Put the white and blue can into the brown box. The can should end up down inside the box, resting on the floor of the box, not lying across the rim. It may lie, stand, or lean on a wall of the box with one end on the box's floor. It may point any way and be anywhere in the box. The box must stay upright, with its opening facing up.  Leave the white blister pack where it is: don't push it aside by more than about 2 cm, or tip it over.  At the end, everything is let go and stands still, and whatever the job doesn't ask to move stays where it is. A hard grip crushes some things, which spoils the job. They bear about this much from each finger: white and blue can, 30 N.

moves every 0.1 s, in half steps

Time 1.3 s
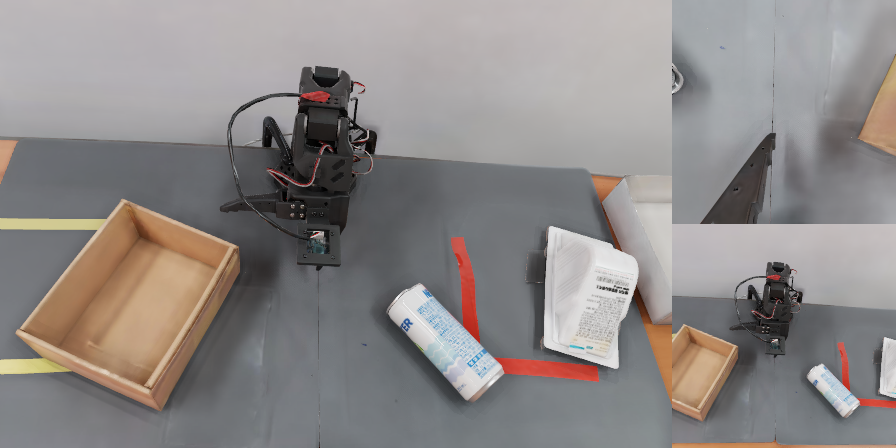C556 R502631323498583445400495497114

R512486494502490499500
R525474487507480501500
R541460479511470499500
R550454475513464500500
R558454473514462502500
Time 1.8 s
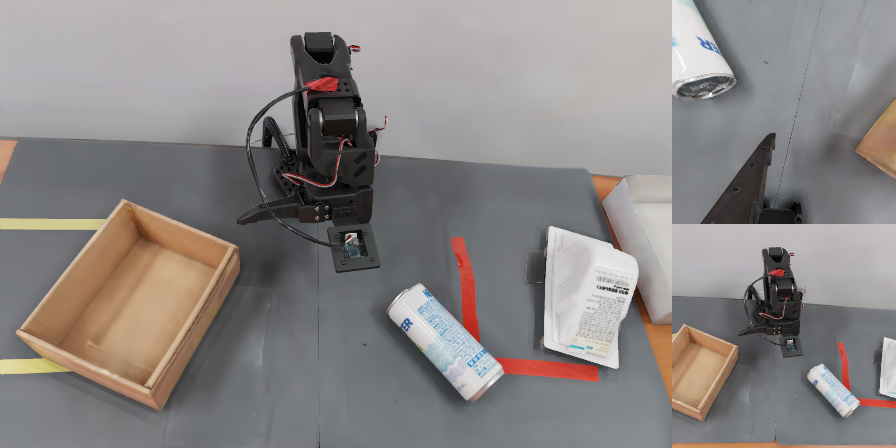C556 R511623318508588454403496475114

R563460474515462503500
R565468478515464503500
R566474480513468504500
R546484488509478504500
R549490491510478506500
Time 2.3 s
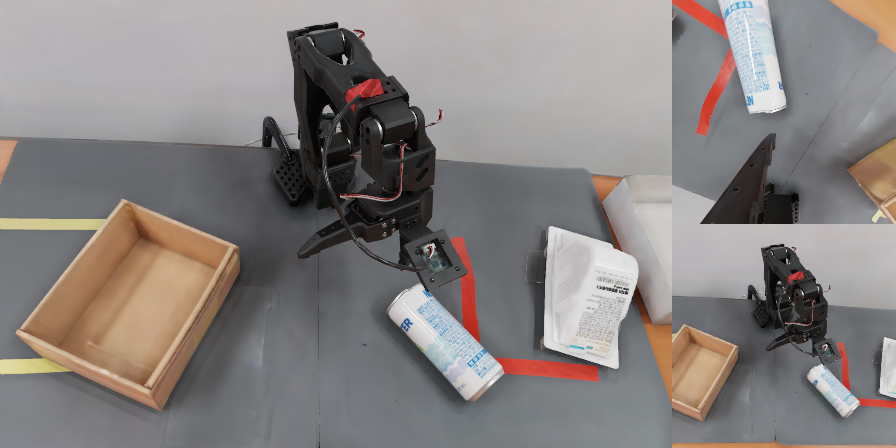C556 R525616313516593466413497451114

R560490490513474507500
R556492492510476506500
R546498494509482504500
R540502495509486504500
R534504496507488505500
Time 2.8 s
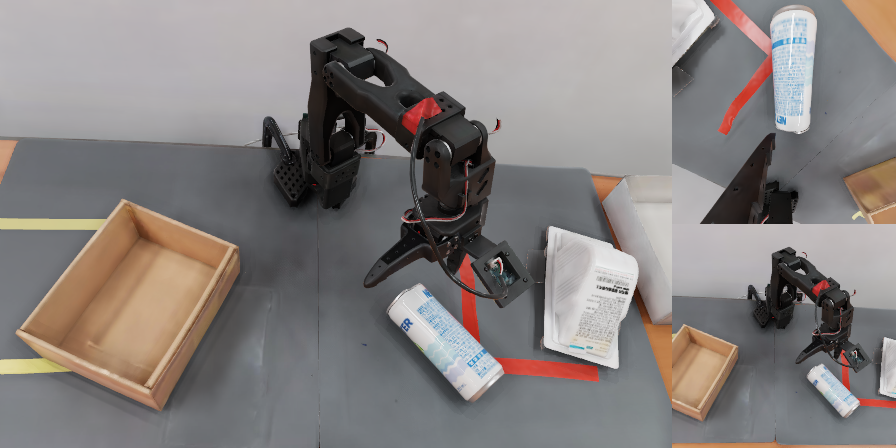C556 R537614310516596476421498438114

R529504499505490504500
R522502500504492503500
R518502500504494503500
R518502500504494503500
R518502500504492503500
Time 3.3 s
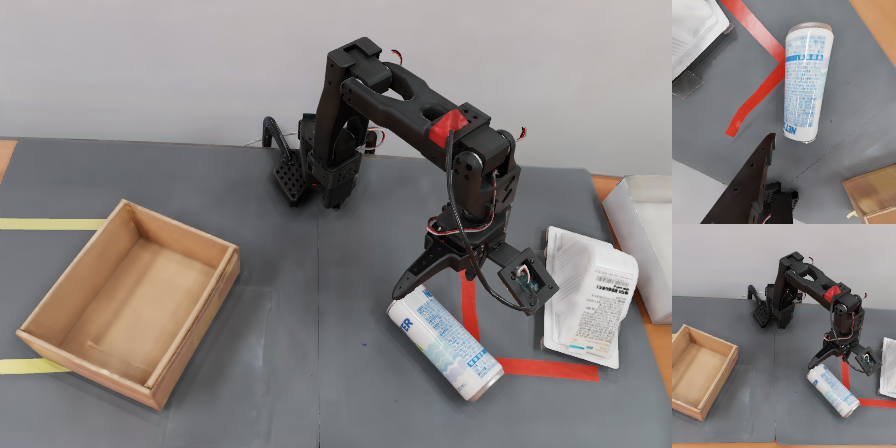C556 R542615310515597480424498435114

R516504501504492503500
R516502501501494502500
R510502502
R505502504
R502502504
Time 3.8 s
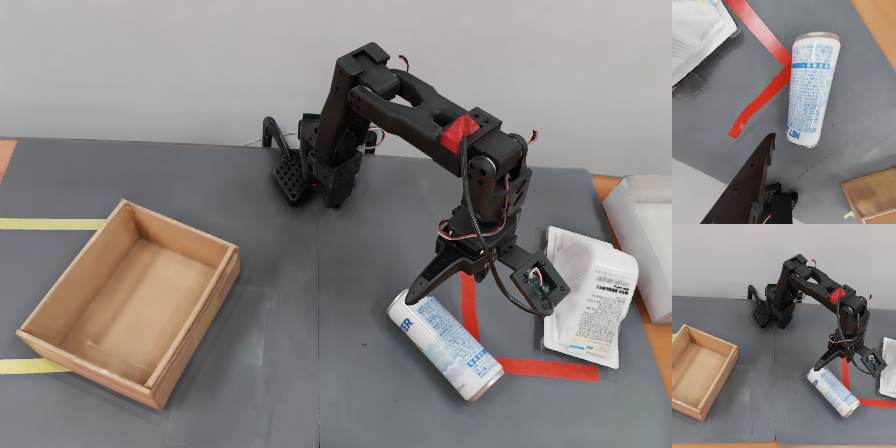C556 R544615309515597481426498433114

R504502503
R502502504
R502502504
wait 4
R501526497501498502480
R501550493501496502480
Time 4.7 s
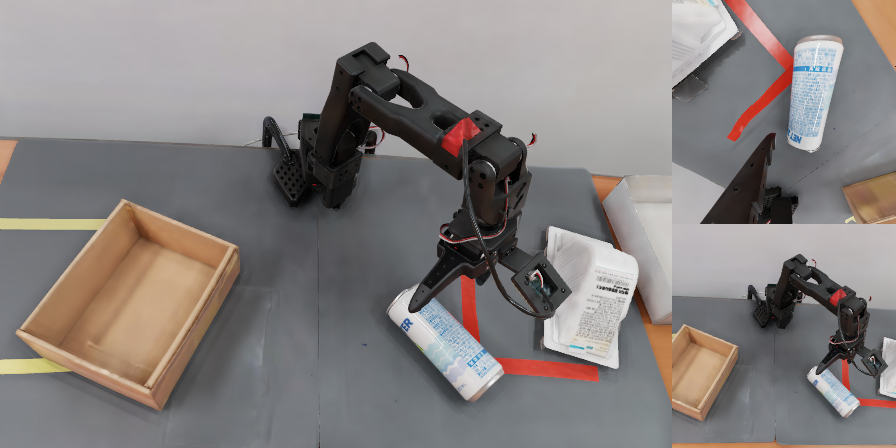C556 R545617309516597480426498433103

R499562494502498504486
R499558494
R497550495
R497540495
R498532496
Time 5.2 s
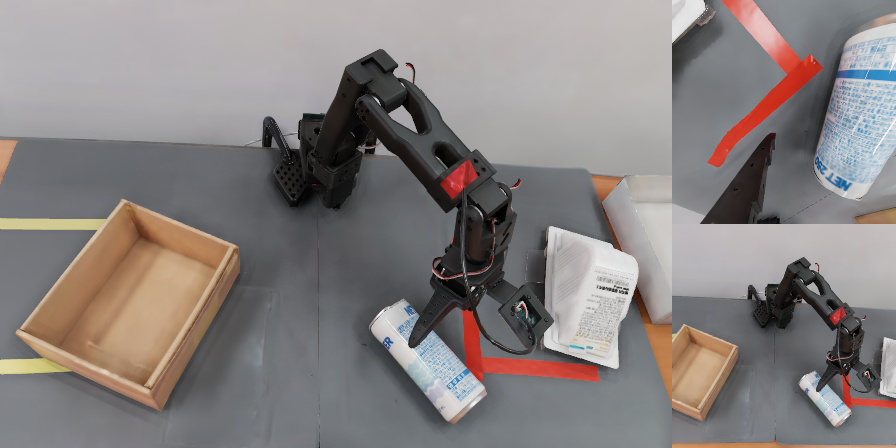C556 R546629307516597480427498432095

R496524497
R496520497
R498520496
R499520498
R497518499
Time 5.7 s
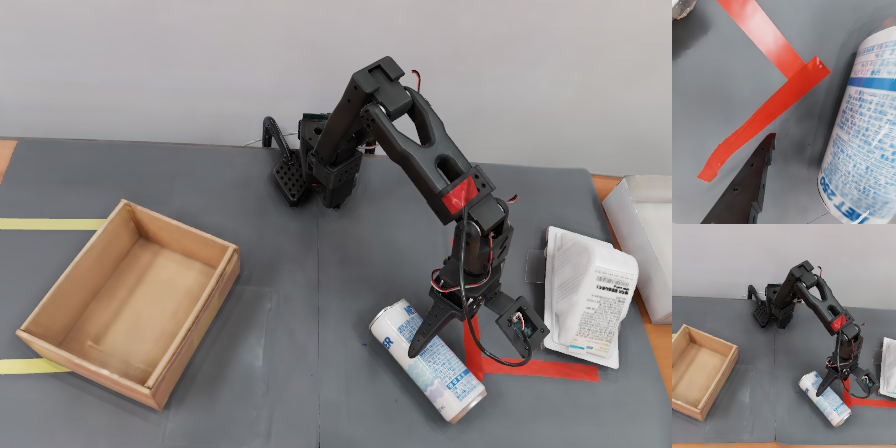C556 R546633307516597481427498432095

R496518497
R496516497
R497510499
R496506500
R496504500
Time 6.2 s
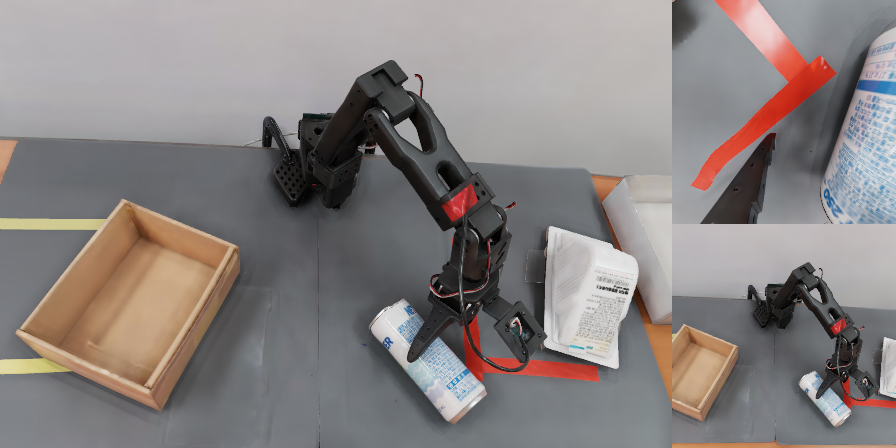C556 R547635306515597481427498432095

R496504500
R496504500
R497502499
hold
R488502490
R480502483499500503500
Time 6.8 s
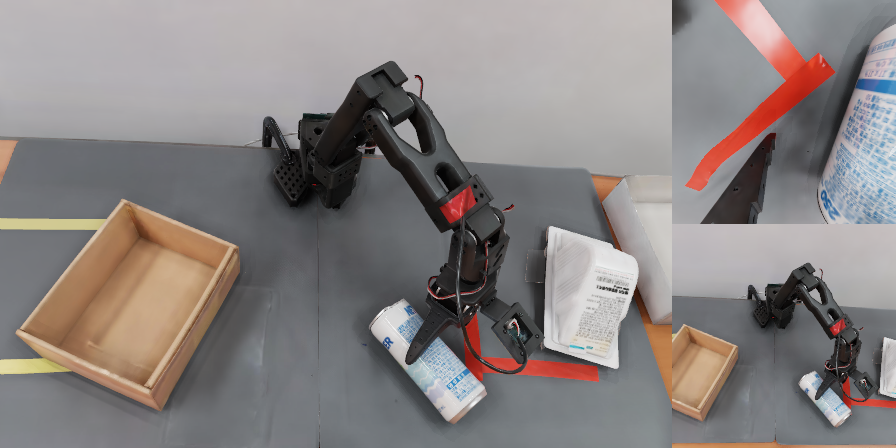C556 R545636306514597481428497431095

R478502480
R483500484
R491498491
R493498490500502500500
R490500489
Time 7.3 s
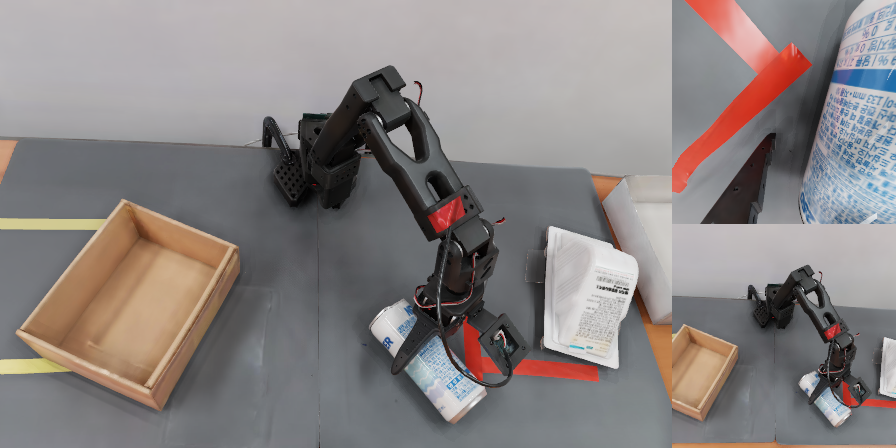C556 R542637303512598482428496431095

R488500486
R490496485498500501500
R491496487
R495496491
R500496496
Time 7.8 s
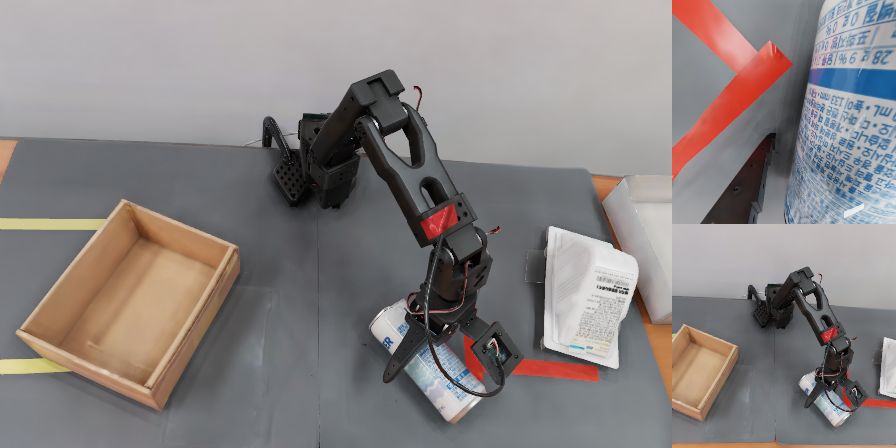C556 R540637301511598481428495431095

R500496496
R500496496
hold
hold
hold
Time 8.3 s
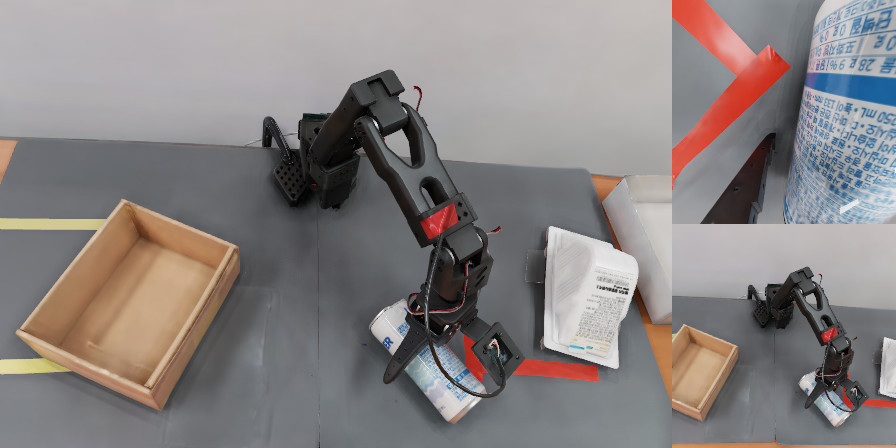C556 R540636301512597481428495431095

hold
hold
R495500494500504500460
R487500488500508500460
R488500490500506500460
R495500494500504500460
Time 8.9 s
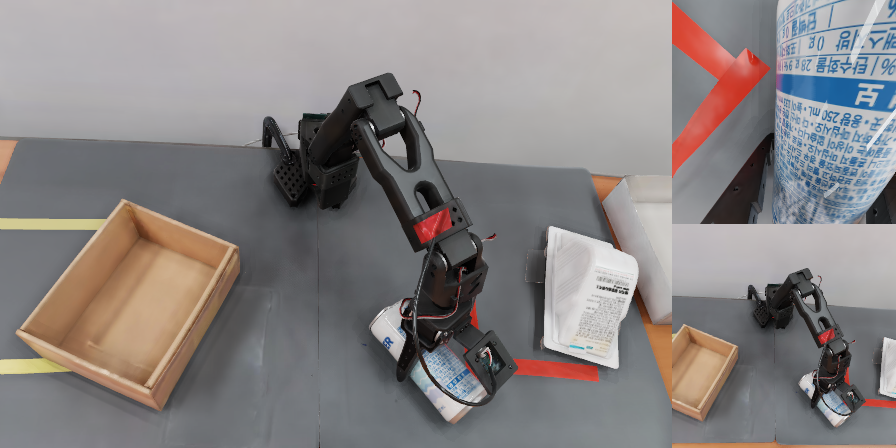C556 R538636299511597480425495434053

R499500498500502500460
R500500500500500500460
R493482499500502500460
R487462496500504500460
R456446489498516501490
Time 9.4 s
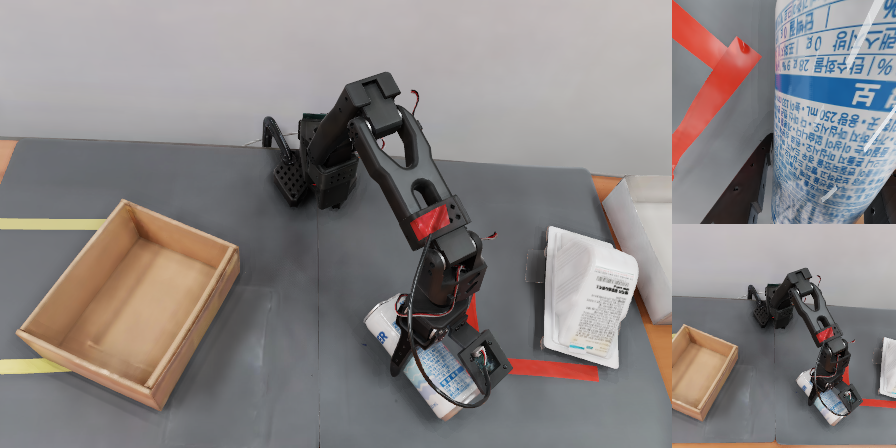C556 R535633299508598483422496437052

R435432479495524498490
R429444480495526498490
R436458485495522498490
R441468490496520500490
R440470492496522500490
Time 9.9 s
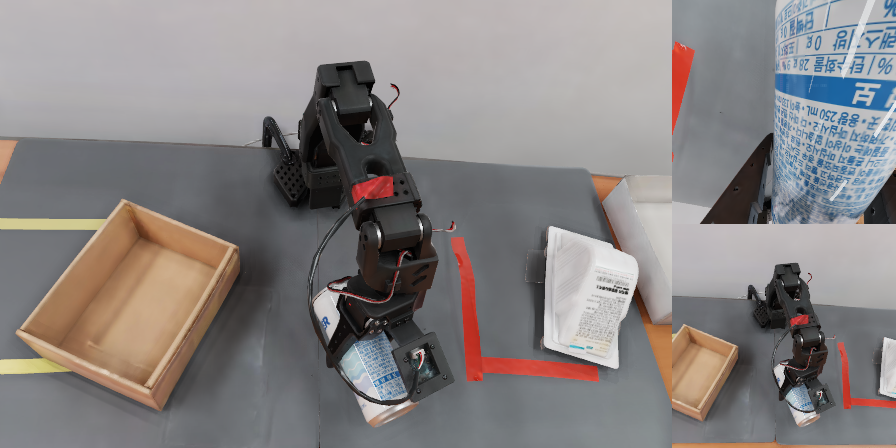C556 R517622295504598480411494455052

R435474495496524502490
R437476496496522500490
R436478499496522502490
R434480502496524502490
R437482503496522502490
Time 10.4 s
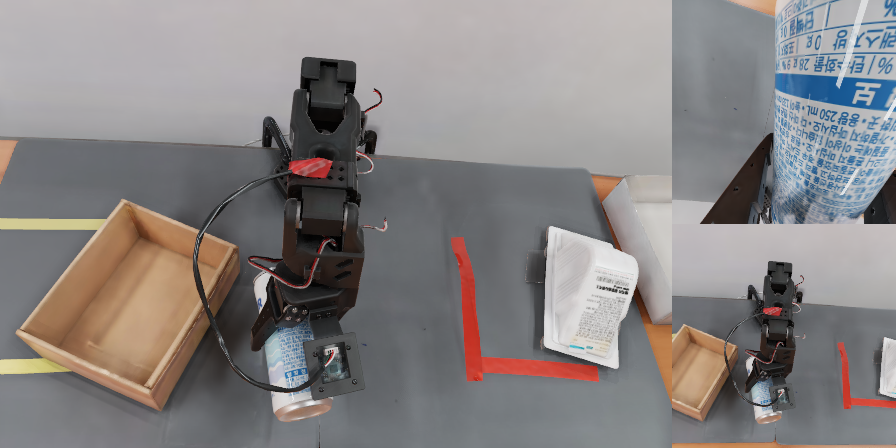C556 R500617295499598479403494475052

R438484507496522502490
R434486511496524502490
R439488513498522501490
R440490515496522502490
R437492517496524502490
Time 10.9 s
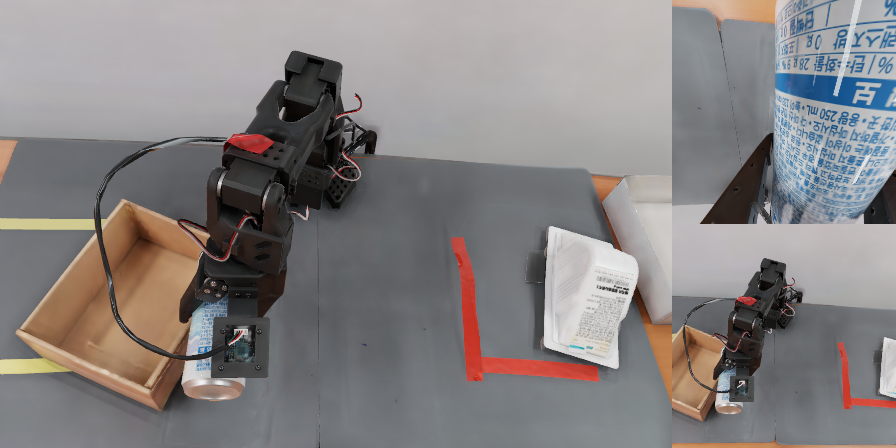C556 R484614298493597478400492496052

R440494519498522501490
R441496521499522503490
R441502525501522502490
R446502525501522502490
R469500514500512500490
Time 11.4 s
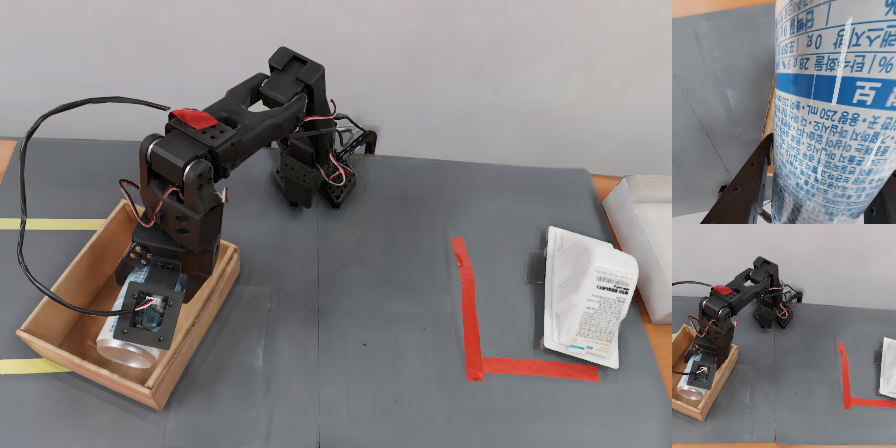C556 R469614304487597479402491516052

R476502514498508501490
R475504517499510503490
R475504517500512500490
R482506514500508500490
R484504513500506500490
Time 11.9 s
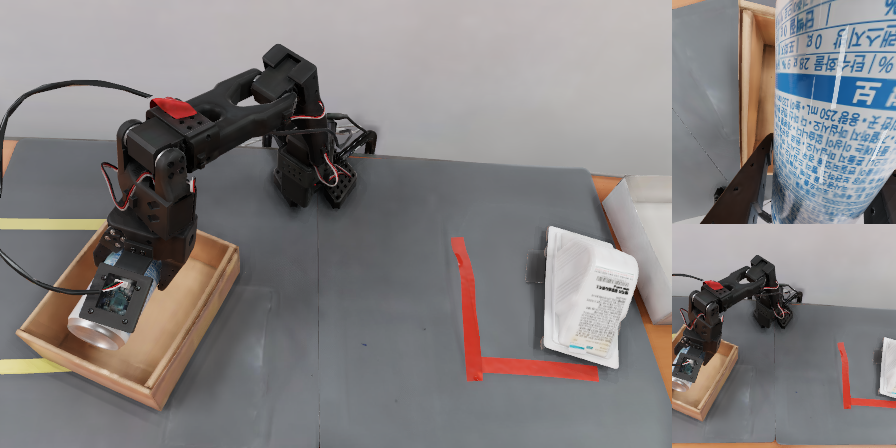C556 R464614308485597480403490524052

R487504509
R488504508500504500490
R490506507500504500490
R488504508498506501490
R490504507
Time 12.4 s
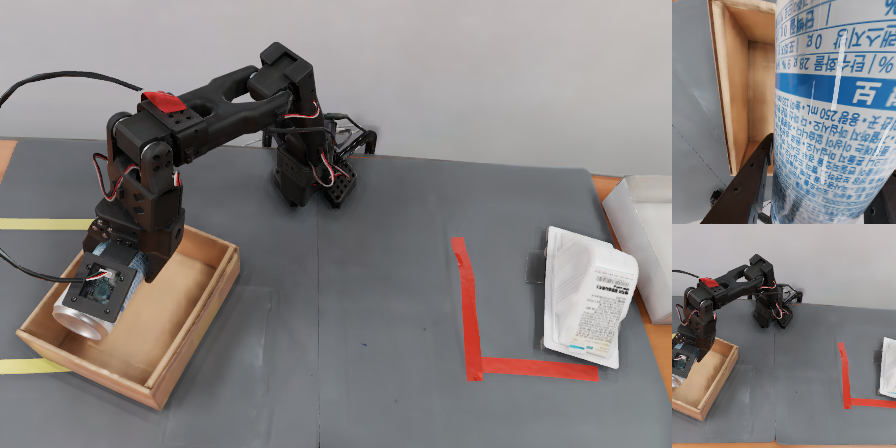C556 R460615310483597480405489528052

R496504505
hold
hold
hold
hold
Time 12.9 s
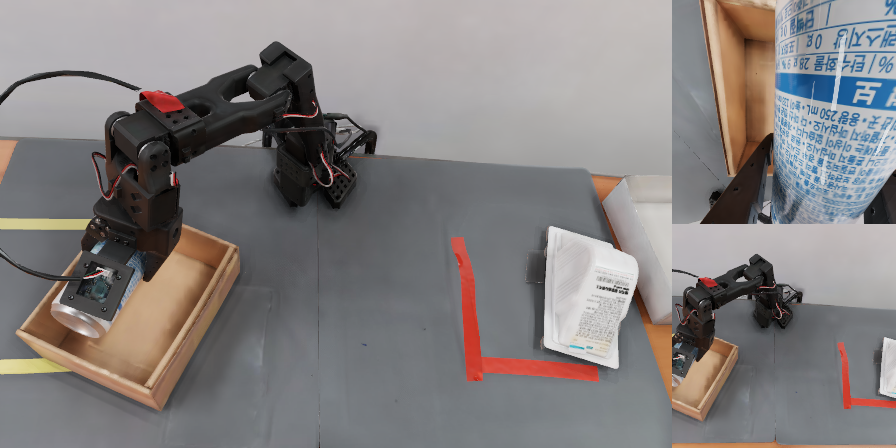C556 R460615310483597480405489528052

hold
hold
hold
hold
R499524498501502497490
R497548499501506497490
